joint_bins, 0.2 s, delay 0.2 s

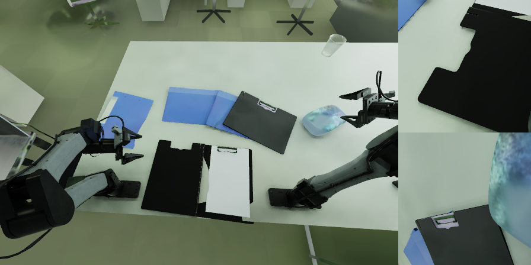R joints -47 108 92 -63 -46 13, 352 -577 175, 61 39 -68, -56 -39 -73, 94. L joints 19 61 28 -60 60 93, 163 276 112, 25 -83 -49, -96 -29 1, 89. Camera -85 -1 727, 46 4 -89, 5 -100 -2

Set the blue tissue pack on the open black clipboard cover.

117 133 124 133 125 122 245 128 128 128 128 128 128 235
